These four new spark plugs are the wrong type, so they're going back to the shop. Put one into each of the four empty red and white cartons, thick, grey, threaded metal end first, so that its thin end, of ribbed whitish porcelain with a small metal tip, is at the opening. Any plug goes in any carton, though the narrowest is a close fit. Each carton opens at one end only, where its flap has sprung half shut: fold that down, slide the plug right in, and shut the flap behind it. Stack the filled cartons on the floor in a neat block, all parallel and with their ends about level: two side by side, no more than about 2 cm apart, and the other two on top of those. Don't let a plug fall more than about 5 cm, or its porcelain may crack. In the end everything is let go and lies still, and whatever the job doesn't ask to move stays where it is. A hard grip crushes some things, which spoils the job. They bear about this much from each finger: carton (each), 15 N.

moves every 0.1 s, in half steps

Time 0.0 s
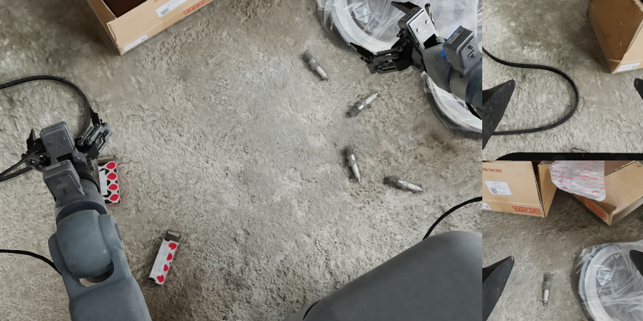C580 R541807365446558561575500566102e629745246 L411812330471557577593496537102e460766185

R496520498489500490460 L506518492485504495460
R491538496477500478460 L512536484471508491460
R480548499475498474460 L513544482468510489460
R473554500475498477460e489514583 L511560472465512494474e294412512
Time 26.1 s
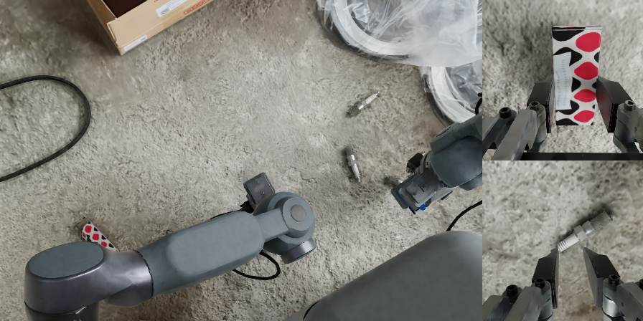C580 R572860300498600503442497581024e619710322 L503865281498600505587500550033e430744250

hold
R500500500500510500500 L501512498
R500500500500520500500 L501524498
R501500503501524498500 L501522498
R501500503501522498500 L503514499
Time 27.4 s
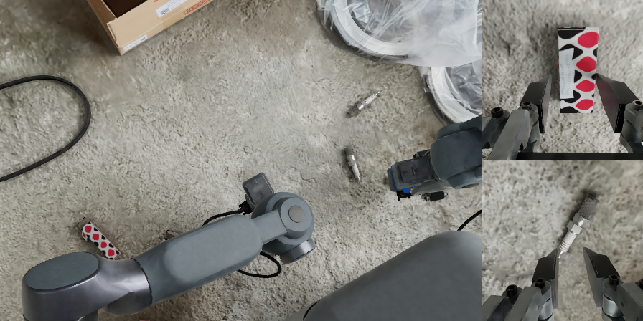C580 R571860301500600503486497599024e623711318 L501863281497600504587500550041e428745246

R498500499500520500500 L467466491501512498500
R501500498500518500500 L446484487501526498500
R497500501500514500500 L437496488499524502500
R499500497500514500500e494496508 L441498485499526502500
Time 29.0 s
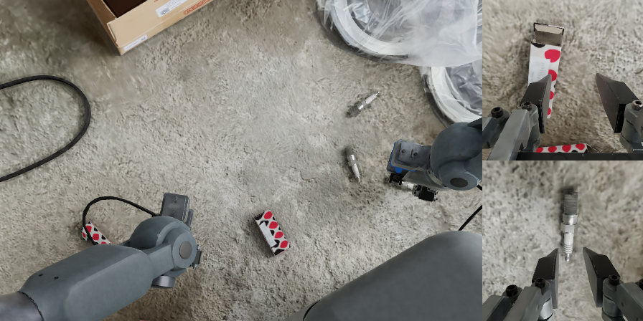C580 R571860301502600502530497595024e623711318 L458861270501600503599499484041e402721235

R498500499500504500500e489494513 L473500496500510500500e493472519
R500500500500506500500e487492514 L478502494500510500500e496470527
R497498501500506500500 L479500497499514502500
R500500500500506500500 L479500497499512502500
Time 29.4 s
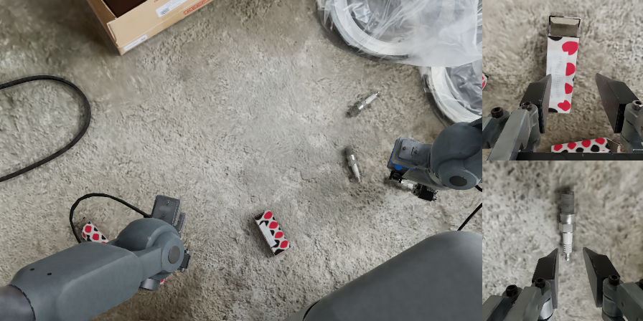C580 R571860301502600502534497594024e622711320 L453861269501600502597500476041e401716238

R498500499500506500500 L484500497500512500500
R498500499500506500500 L485502495500512500500e501478525
R498500499500506500500e491496509 L481502493499510502500e503474530
R498500499500506500500e490494511 L483500498499510502500
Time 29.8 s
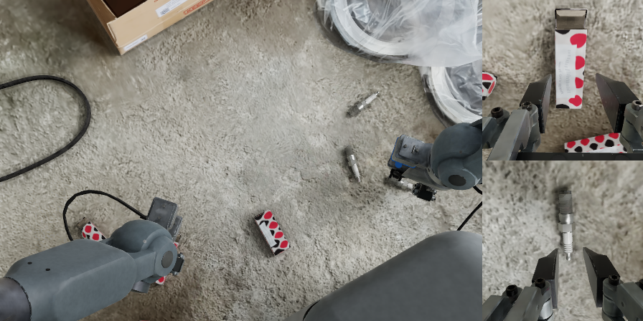C580 R571860301503600502539497592024e622711320 L450861268501600502595500469041e401713241

L489500499
hold
hold
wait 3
R504514495 L503514499
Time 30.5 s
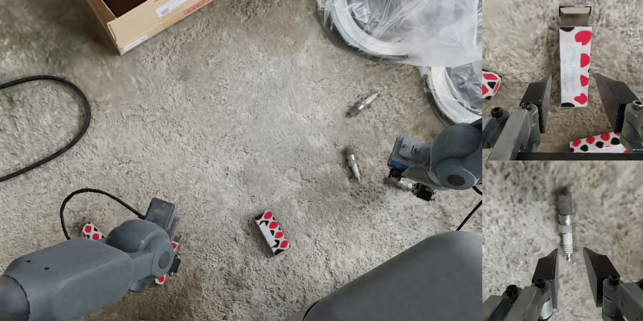C580 R571860301502600503540497592024e621711321 L449861268501600502594500467041e401712242

R507524495499498502500 L503524499
R514528494 L503528495
R514520494 L500520496
R507518495 L501516498e511502519
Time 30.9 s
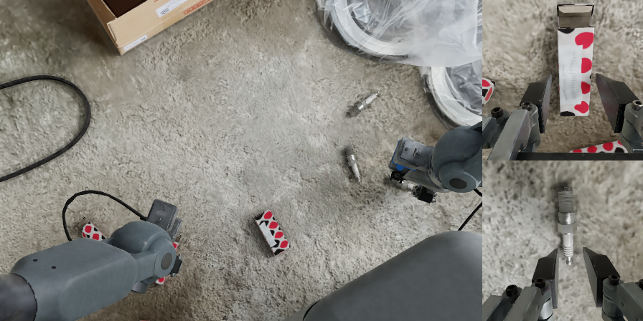C580 R572864301502600502539497592024e619713321 L450866268501600502595500467041e403715243

R503516495 L502514501e511500523
R504516497 L497514501
R504516497 L496514498
R503518499 L501514498
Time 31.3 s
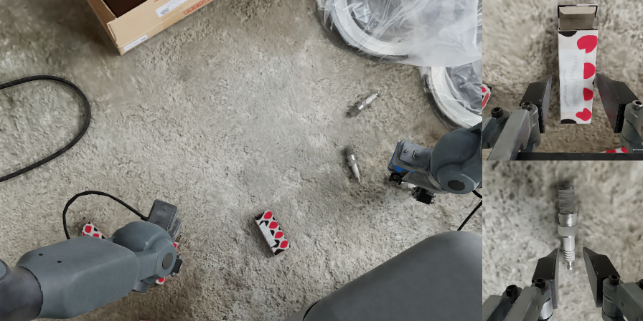C580 R572867300502600502539497592024e618715321 L450868268501600502594500467041e404715246

R501514498 L501512498
R501508498 L501506498
R502502496
hold
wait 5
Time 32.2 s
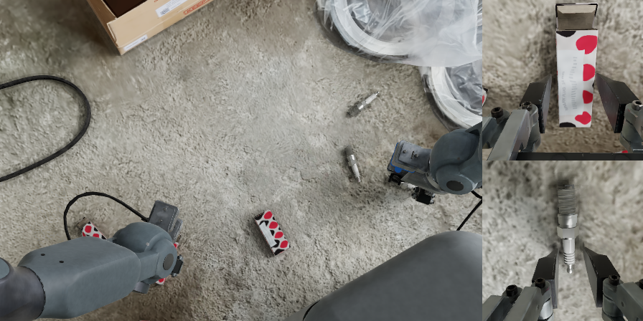C580 R572869301502600502539497592024e617716321 L450869268501600502594500467041e405716246

R502500496500500500476 L500502500500500500495
R502500496500500500476 L500500500500500500495
R501500498500500500485 L500500500500500500492
R499500497500500500492 L499500502500500500492
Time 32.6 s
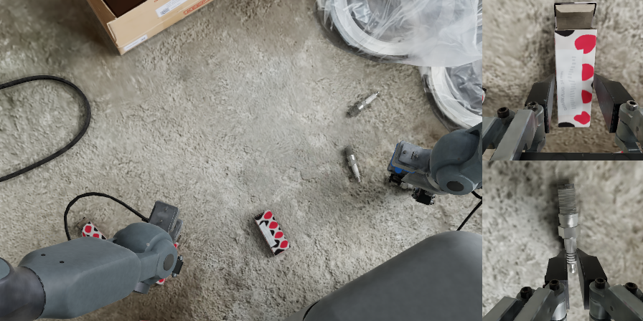C580 R572869300502600502539497592009e617716321 L450870268501600502594500467034e405716246

R501500498500500500492 L499500502500500500492
R501500498500500500492 L499500502500500500492
L499500502500500500492
L500500500500500500492
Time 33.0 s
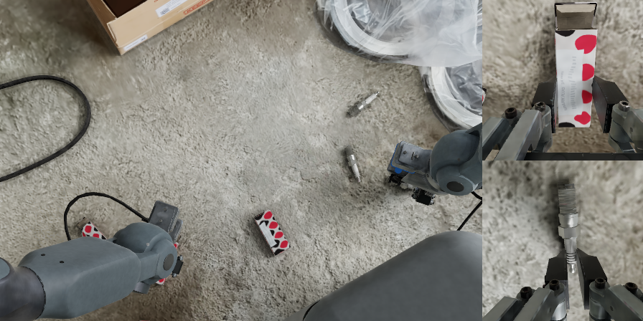C580 R572869300502600503539497592010e617716321 L450870268501600502594500467028e405716246

L500500500500500500495
L500500500500500500495
R485474504 L501492503500500500506
R470448508 L503484504
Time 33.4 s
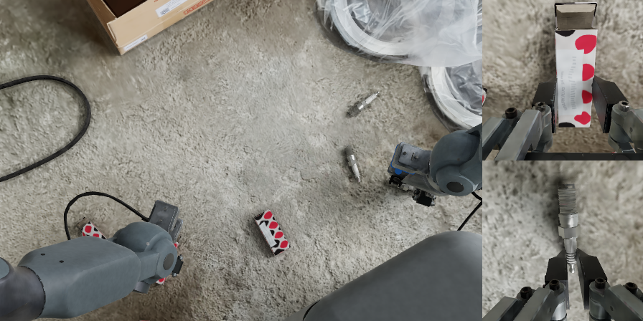C580 R572866300503600502538497592010e617715321 L450869268501600502594500467028e405716246

R460442514 L503482504
R472466511501454503492 L505474504500494496500
R490490506502408501492 L507464508497488492500
R502500501501392498492 L515466519496488489500e491472505
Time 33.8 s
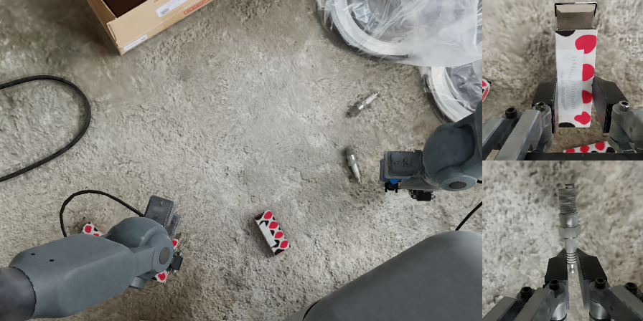C580 R568860301500600504496496600010e614710325 L451863269505600500596496472028e403712245

R504498502499392497492 L526474528499488488500e499478515
R505498504501392498492 L526486533498488490500
R505498507501392498492 L527494531498488490500
R477496511507426503492 L529498536498490490500
